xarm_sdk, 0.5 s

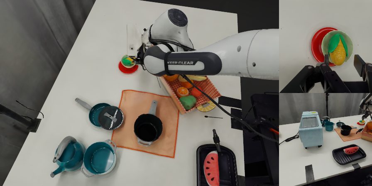R 759 -411 95, 43 -23 -87, 7 -95 29, 49. Camera 703 135 775, 3 -46 -89, -100 -6 0
arm.set_servo_cartesian([758.6, -411.0, 95.0, 161.5, -23.0, 11.9])
arm.set_gripper_position(470)

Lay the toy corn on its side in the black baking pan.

arm.set_servo_cartesian([784.8, -427.2, 49.0, 160.3, -23.3, 10.1])
arm.set_gripper_position(474)
